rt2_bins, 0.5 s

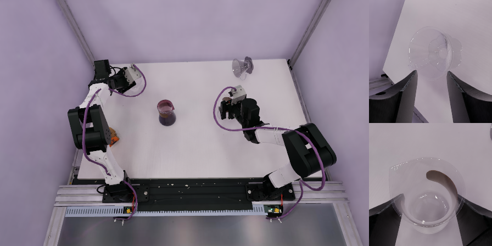R 387 -153 101, 88 36 -29, 38 -92 1, 70. L 517 330 136, 68 -43 -59, -73 -44 -52, 42. Camera -171 23 939, 48 3 -87, -1 -100 -4

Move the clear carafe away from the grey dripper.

0 128 128 128 128 128 128 168 128 128 128 128 128 129 130
